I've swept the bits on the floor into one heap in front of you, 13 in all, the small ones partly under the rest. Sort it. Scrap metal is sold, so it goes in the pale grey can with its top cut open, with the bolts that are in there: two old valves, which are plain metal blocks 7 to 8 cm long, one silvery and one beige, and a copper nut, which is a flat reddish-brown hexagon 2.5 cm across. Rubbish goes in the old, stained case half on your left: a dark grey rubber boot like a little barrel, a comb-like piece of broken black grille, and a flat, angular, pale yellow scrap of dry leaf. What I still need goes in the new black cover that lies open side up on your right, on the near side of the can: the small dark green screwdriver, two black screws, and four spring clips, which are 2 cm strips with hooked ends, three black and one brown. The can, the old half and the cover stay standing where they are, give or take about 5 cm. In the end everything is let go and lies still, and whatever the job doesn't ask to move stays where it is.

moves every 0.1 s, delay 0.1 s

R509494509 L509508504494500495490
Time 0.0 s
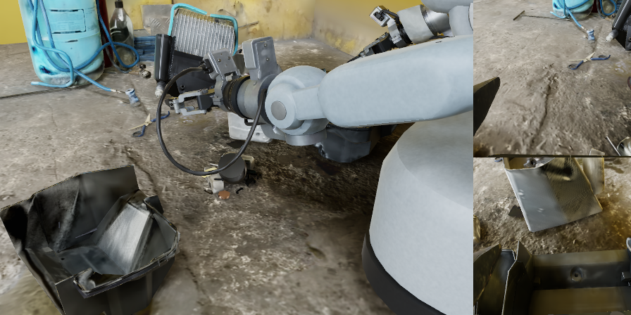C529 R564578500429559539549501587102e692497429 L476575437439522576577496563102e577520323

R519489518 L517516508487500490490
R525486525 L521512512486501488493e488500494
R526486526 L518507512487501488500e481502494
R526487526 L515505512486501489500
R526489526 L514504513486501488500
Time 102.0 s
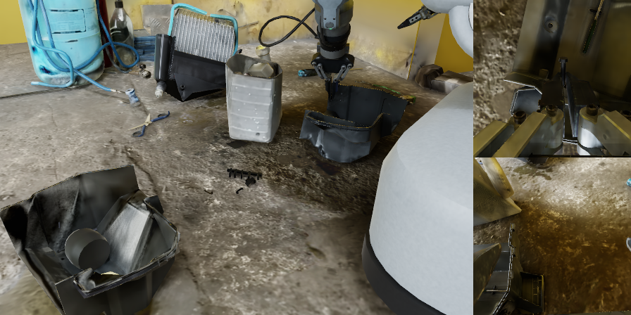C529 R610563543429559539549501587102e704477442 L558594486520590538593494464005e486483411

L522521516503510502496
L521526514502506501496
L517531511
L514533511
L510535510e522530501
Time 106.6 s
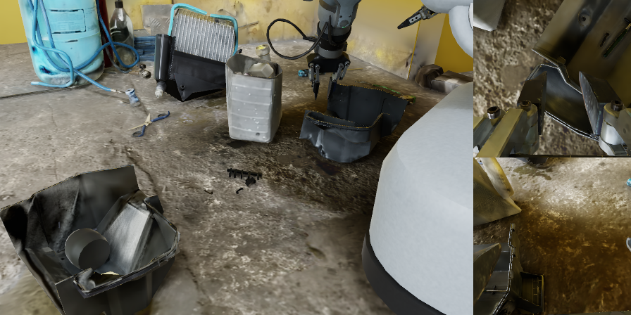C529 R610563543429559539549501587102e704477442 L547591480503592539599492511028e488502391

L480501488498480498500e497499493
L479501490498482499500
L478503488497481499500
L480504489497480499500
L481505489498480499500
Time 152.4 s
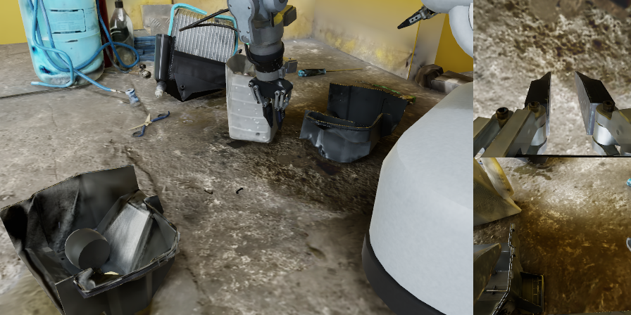C529 R610563543429559539549501587102e704477442 L517600457519596522581497441020e472461395

L471518480498502502500
L473518480498501502500
L483513486
L488512487
L488513488499501500500e500503500
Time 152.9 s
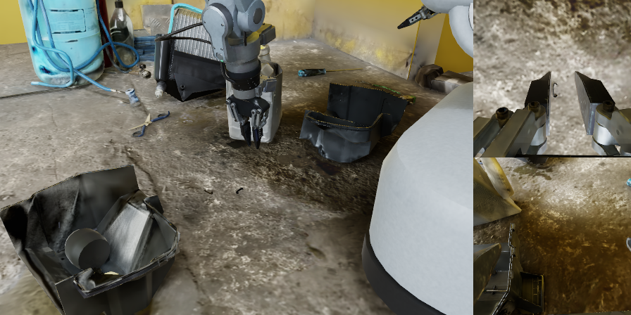C529 R610563543429559539549501587102e704477442 L506607449517597519579498439020e471462392

L485515485e501503500
L489511489
L494510492
L496509493
L496509493
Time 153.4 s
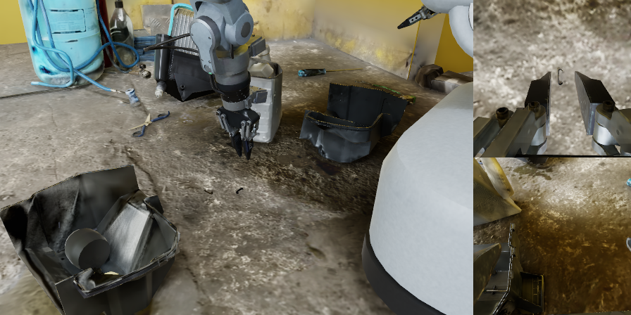C529 R610563543429559539549501587102e704477442 L501612445516597518579498438020e471463392

L496508494
L496508494
L496508494
L497508494
L498505495
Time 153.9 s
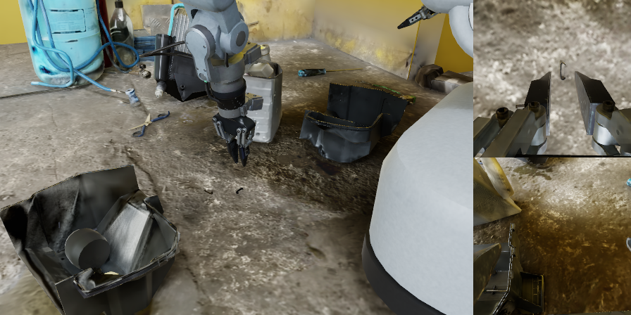C529 R610563543429559539549501587102e704477442 L499615444516597518579498439020e472465392

L500503496
L501502497
L501502497
L501501497
L500501497
hold
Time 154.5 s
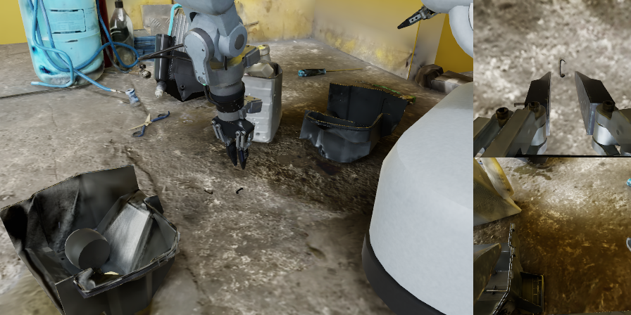C529 R610563543429559539549501587102e704477442 L498615443517597518579498439020e472466393

hold
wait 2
L500512499493501505500
L499522499488501509500
L503519504491501507500
L499515503496499504500
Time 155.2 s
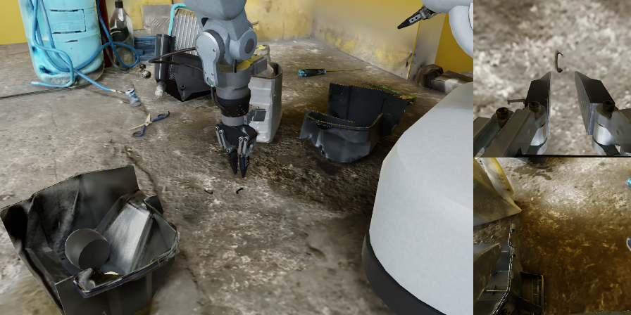C529 R610563543429559539549501587102e704477442 L499621443509599506578497438020e475470399

L497514502497499503500
L499513501497500503500
L500511502
L499509501498499501500
L499508502
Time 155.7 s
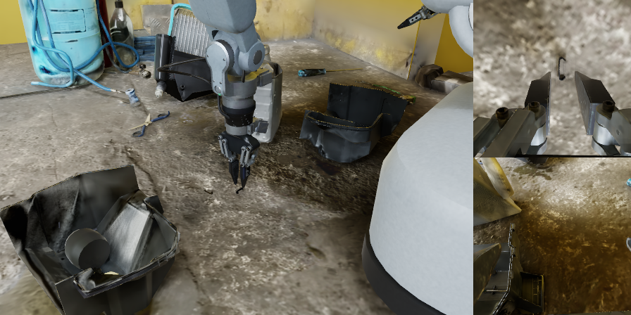C529 R610563543429559539549501587102e704477442 L499627442505600502579497439020e479475404

L499507502499500502500
L500504501
L501504501
L500505501
L500503502
